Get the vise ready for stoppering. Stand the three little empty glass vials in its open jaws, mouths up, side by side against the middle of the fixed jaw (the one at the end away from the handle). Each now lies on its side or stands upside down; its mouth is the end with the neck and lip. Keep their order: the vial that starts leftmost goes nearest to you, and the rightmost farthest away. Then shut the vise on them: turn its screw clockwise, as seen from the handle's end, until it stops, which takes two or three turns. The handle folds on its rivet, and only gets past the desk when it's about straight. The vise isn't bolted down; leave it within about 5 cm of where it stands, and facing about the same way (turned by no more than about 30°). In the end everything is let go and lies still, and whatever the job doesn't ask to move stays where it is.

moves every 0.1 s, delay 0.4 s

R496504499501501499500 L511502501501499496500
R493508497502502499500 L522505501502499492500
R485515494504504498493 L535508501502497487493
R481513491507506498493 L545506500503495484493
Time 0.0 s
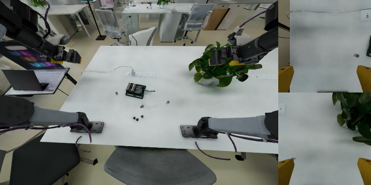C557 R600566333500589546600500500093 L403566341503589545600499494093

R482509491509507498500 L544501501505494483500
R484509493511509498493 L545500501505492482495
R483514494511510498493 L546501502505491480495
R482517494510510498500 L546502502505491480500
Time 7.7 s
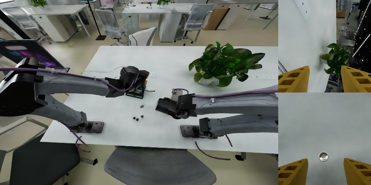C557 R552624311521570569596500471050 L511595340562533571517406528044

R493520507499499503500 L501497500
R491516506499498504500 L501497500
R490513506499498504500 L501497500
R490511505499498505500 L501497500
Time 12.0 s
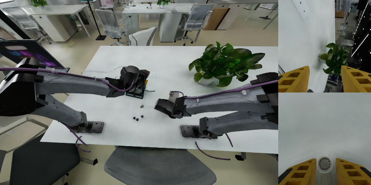C557 R552635314521570568596500471022 L511594340562531572516405528044

R500500500500500500495
R497491501500500501506 L501500501
R494482502501500502500
R494473502 L502500501
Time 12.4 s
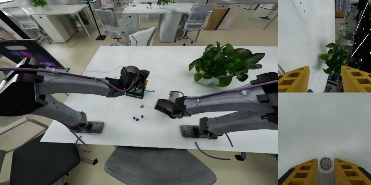C557 R552635314521570568596500471020 L511594340562531572516405527044

R495464502500500503500 L501501501
R496462502498501505500 L502501501
R499464502496502506500
R498471505492503509500 L502500501
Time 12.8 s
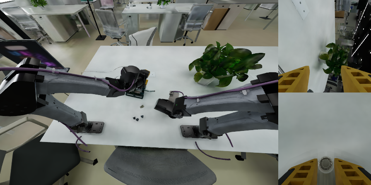C557 R552634315521570568596500471020 L511594340562531572516405527044

R495476508489504513500 L502500501
R491481510486504517500 L502500501
R487483510485503520500 L502500501
R484485509484502522500 L502500501
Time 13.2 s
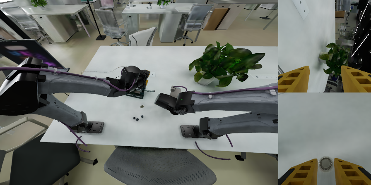C557 R550624317517573566595507468021 L512594340562532572517405528044

R482485509484501523500 L502500501
R480484509485501524500 L502501502
R478483509485501524500 L503501502
R478483509485502524500 L503501502
